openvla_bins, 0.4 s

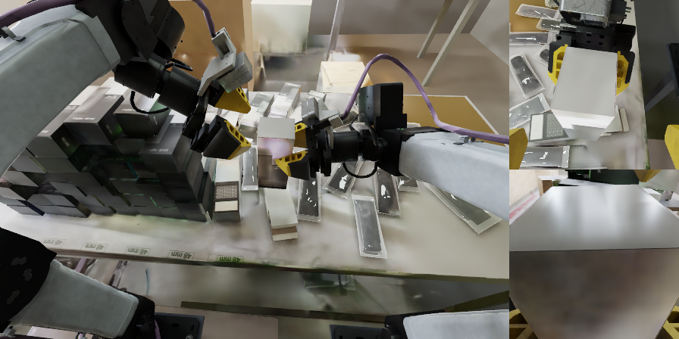R 54 -37 454, -97 4 25, 11 -82 57, 48. L -19 -74 391, 82 36 44, 2 76 -65, 94. Camera 550, -4 -63 -78

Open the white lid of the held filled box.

129 134 130 143 128 121 117 136 127 132 128 134 135 254
